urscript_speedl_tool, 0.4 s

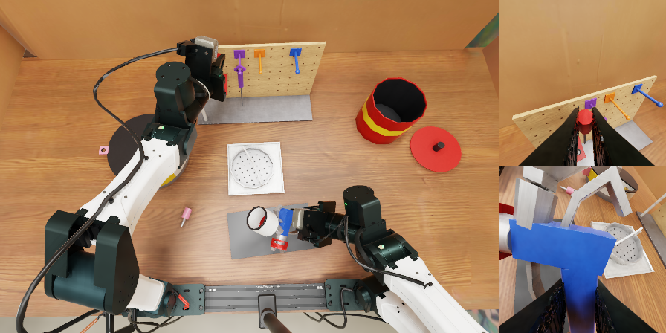R 103 713 121, -75 59 30, 11 -34 93, 28. L -78 524 444, 35 19 92, 93 -1 -36, 14. Camera 801, -1 94 34, 100 1 0

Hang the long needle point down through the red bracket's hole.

speedl(in_tool([0.000, 0.000, 0.000, 0.00, 0.00, 0.00]), a=5) # right
rq_move(255) # right
speedl(in_tool([0.006, -0.012, 0.020, 0.02, 0.03, 0.01]), a=5) # left
rq_move(255) # left
